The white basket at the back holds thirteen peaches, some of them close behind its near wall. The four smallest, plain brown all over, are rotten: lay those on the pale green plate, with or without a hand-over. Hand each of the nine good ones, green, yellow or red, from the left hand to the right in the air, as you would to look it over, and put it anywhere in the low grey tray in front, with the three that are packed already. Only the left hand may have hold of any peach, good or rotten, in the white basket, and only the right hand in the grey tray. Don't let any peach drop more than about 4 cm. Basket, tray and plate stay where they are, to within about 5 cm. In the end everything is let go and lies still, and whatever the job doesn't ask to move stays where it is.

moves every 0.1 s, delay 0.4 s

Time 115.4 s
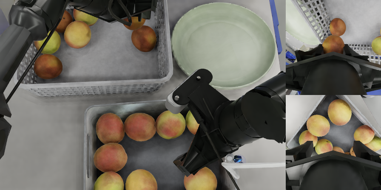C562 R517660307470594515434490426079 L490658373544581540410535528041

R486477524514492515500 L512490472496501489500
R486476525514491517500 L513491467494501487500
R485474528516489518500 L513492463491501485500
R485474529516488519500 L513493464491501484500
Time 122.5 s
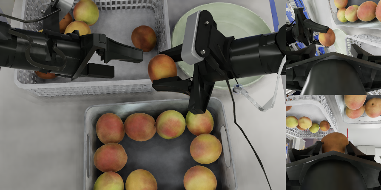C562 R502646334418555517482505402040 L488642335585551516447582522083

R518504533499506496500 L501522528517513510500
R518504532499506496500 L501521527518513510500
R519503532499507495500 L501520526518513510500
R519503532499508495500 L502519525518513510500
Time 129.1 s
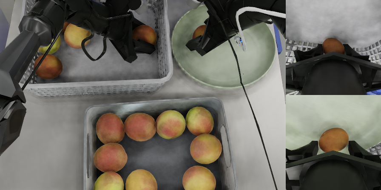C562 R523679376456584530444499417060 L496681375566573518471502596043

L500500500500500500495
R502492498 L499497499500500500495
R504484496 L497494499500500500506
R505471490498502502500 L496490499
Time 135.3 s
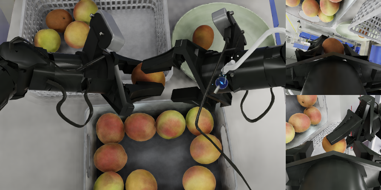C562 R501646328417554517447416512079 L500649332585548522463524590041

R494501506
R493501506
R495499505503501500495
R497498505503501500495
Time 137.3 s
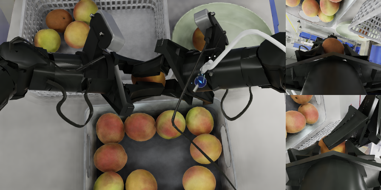C562 R495649331417553518448415511041 L500649332585548522463524590041

hold
hold
L499500501500500500525
L498500501500500500525
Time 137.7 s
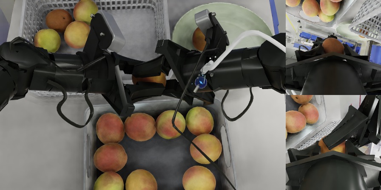C562 R495649331418553519448416511041 L500648332585548522463524590041

R509497502500501499500 L488495498500500500514
R519495504499502497500 L479490496
R526498515499504494500 L469488499500498502500
R528502525499506491500 L464490504499497504500
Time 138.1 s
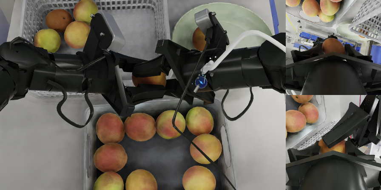C562 R495649331418553519448416511041 L500648332585548522463524590051

R529506531499508489500 L461493508499496505500
R519509522497507492500 L473496506499497504500
R520511523497507492500 L482502517499494506518
R522511527497508491500 L487508528499491508518
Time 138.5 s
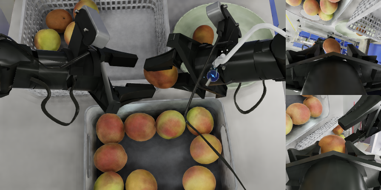C562 R501647334420557521444418509041 L494645332585548524462524589065

R527511534498509489500 L485512539499488510508
R521510527499508492500 L487513533499490508500
R522510527499509491500 L486514536499489508500
R525510531500509490500 L484514540500487510500
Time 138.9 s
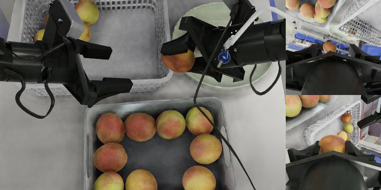C562 R508648342428564526437424512041 L485644334581552526456524587079

R530509537501511489500 L481515547500485511500
R523507529501509492500 L484510537501488509500
R523507529501509491500 L484510537502487509500
R525507532501510489500 L483510542503486511500
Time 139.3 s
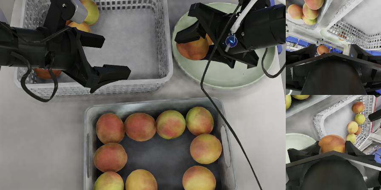C562 R515651350436572528430431517041 L482648343574560531447523582083

R528507535502511487500 L482509545503485512500
R530508536503513485500 L482510547503483514500
R530509536504514483500 L482509549503481515500
R523505529504512487500 L485503541505485512500
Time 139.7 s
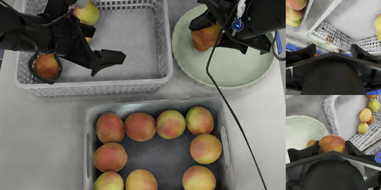C562 R522653359447578532424439522041 L477652353564568536436521574083

R520504527505512485500 L485500541506484513500
R519503527506512483500 L484498543507483515500
R514500522507510486500 L488494534507486512500
R514500521507511485500 L487494532507487512500
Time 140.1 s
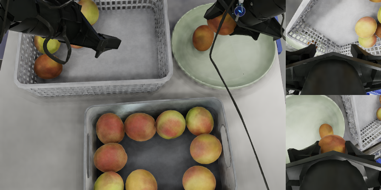C562 R531658368464586536417453530041 L473659364548578540423515562083

R513499521508510485500 L487492532507487513500
R514498521508510485500 L488489532508488512500
R513497519508509486500 L489487530509489512500
R512495518508508486500 L490485528510490511500
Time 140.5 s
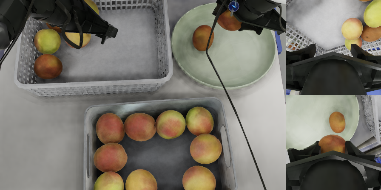C562 R536662373481591538414466539041 L469664373530585543413506549083

R510493517509507487500 L491483526510491510500
R509491516509506488500 L491481524510493510500
R509489515509505490500 L492480523511495509500
R509489514509505490500 L491479522511496509500
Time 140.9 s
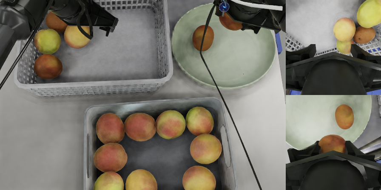C562 R538665376497592538414478546041 L466667378515589542407498537083

R510489514509505490500 L491478522511496509500
R510489514509505489500 L491478523511495509500
R509487514509503491500 L492476520511496508500
R508485512509502493500 L492475517511498506500
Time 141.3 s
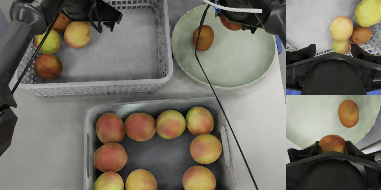C562 R539668378508592539415486550041 L466669381505591541405492530083

R507483512509501494500 L492474515512500505500
R507482512509501495500 L492473516512501505500
R507483511509500495500 L493473516512501505500
R507483511509500495500 L492473516513501505500
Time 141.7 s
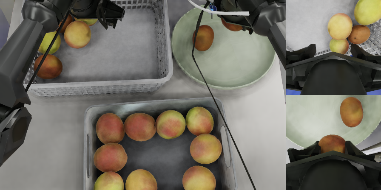C562 R540669379514591538416491553041 L465671384499592540404488525083

R506485510508500496500 L493477513511501504500
R505487508506500497500 L495482510508501503500
R503490505504500498500 L497489506505500502500
R502494503 L499494504503500501500
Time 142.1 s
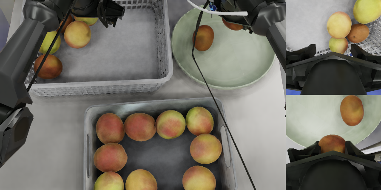C562 R541669379516590539416492554041 L465669385497591542404486525083

R500496502 L500496503
R500497501 L501497501
hold
hold
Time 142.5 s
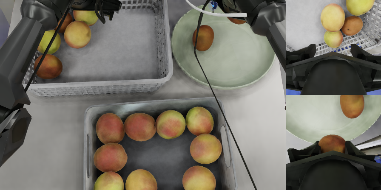C562 R542666381519588544416491554041 L463665387495588548405481524083

L499502500
L499503500
L500502499
L500502499
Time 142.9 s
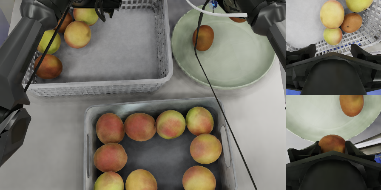C562 R542665382519587545416491554041 L463664388495587550405481524083

L499502500
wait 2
R500510501498500499500 L499510504499500500495
R500520501496501498500 L498520508499500500495
R500527501495501498500 L497527510499500500495
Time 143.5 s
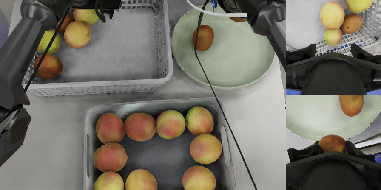C562 R542665382519587545416491554041 L463664387495587549405481524083

R500531499494502498500 L496527511
R501529497494502498500 L495524509
R501523498495502498500 L494520508
R501518498496501498500 L495516506
R501516497496501499500 L495513505
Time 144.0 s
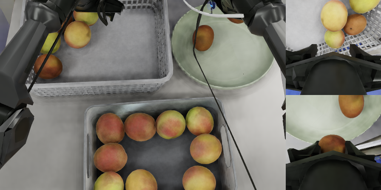C562 R542669383520588544416492554041 L464669389495587549405481525077

R501515496496501499500 L495512504
R502515497496501499500 L495512504
R501516497496501499500 L495512504
R501515497497501499500 L495510503
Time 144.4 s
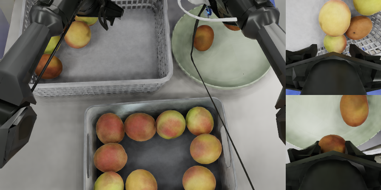C562 R541674383521589541417495555041 L463675391495587549405481525076

R501512496497501499520 L495508503499499500495
R501511496497501499520 L495507502499499500495
R502511496497500499511 L495505502499499500491
R502511496497500499500 L496502502500499500491
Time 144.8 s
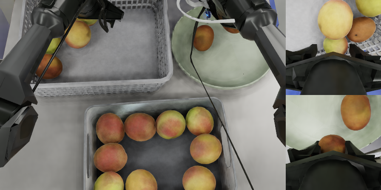C562 R541677383522589539417496556041 L463678392495587549405481525076

R502511496497500499500 L496501502500499500491
R502511496497501499500 L496500502500499500491
R502510495497501499500 L496500502500499500491
R502509496497501499500 L498500502500499500491
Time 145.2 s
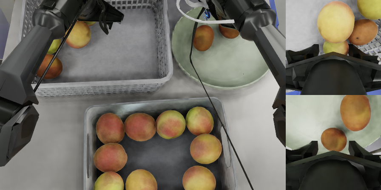C562 R541677383522589540417495556061 L463680392495588548405481525066

R502508497 L499500501500499500491
R501505498 L499501500499499500491
R501503498 L499501499499500500491
R501501498 L499501498499500500491
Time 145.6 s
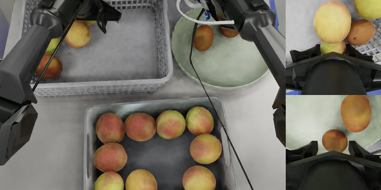C562 R541678383522589539417496556061 L462680393494587548405480524053

L499501498499500500495
L499501499500500500495
L499501499500500500495
L500501499499500500506
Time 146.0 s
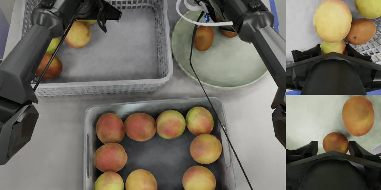C562 R542680382522590538417497556061 L462680393494587549405481524049

hold
hold
hold
hold
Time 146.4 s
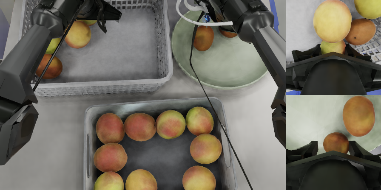C562 R542680382523590538418497556061 L462680393494587549405481524049

R499492498501499500500 L501492496
R498483496503498501500 L502484494
R493468488504497503500 L503467488501501499500
R488455484507495506500 L506449484502502498500
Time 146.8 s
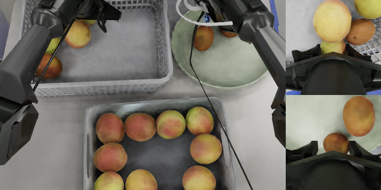C562 R542680382523590537418497557061 L462680393494587548405481524049

R481457479506493510500 L513443479505506495500
R475467476505491514500 L519448475505509493500
R473479476503491515500 L522458475505511491500
R472484476502490515519 L527471473505513490500
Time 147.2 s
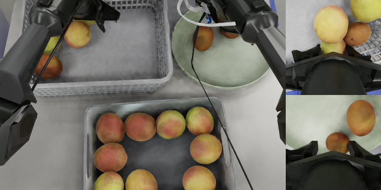C562 R542675378522590538417497556061 L461677390493589546405481523049

R471485476502490516519 L530479470505513489500
R471484476502490516509 L533483468505514489500
R477489486502493512500 L527486480505510491500
R476489487502493513500 L528488479506510491500
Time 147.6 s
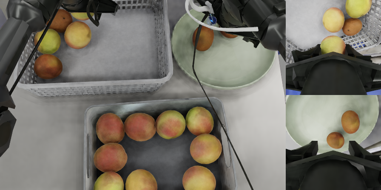C562 R537664369509591541415486550066 L464661382502588548406486530049

R474489484502493514500 L529489475506510490500
R471487479502492516500 L533490469505512488500
R476489487503494513500 L528491480504509490500
R475489488502494514500 L528491479505509489500
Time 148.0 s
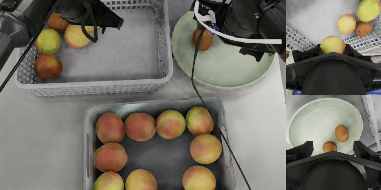C562 R532660361496591541413476544079 L470658372514587548409493540049

R474489487502493516500 L529491475505510488500
R473489484502492517500 L531492471505511487500
R472487483502491520500 L534491469505514485500
R471485482502491522500 L535491469505515484500
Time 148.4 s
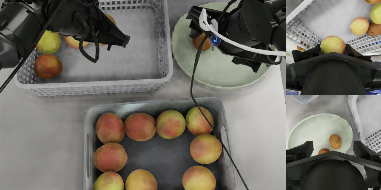C562 R527656353483590540413467537079 L476655362527584548413499550049

R476488490501494518500 L528492479504511487500
R476488491501493520500 L527493481504511486500
R476487489501493522500 L527494479503513484500
R480490494501495518500 L521496486502509487500
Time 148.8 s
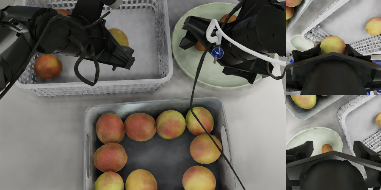C562 R521652344466587536415455529079 L483653351542579545422507562049

R479489494501495519500 L519496488502509486500
R479488494500495520500 L518496488501509485500
R480489495499495520500 L516497488501509486500
R481489496499496520500 L516498488499509486500
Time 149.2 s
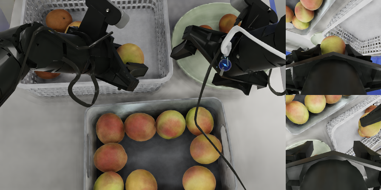C562 R517649338451581532420444522079 L490651343557572540433512573049

R482491496498496519500 L515499488498509487500
R483492496497496517500 L515499488497509488500
R485492497497497516500 L514499489496508489500
R486492498497498515500 L513500489494507490500
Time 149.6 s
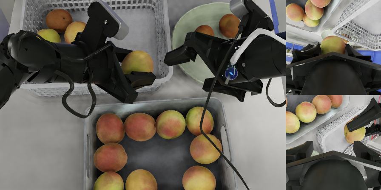C562 R513646333436572527428432514079 L494649338570562535445515582049

R486492499496498515500 L513501489494506489500
R486491499496498515500 L513502489494507489500
R486491498496497516500 L514502489494507489500
R488493500495499514500 L513502492493505490500
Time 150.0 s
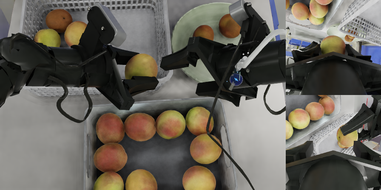C562 R510645330428565524435425509079 L496648335577556531454515587049

R489493502495500512500 L512502494492503491500
R490494504495501510500 L510502495492502492500
R490495505495501509500 L510502495492502492500
R491495505496501509500 L510502495492502493500
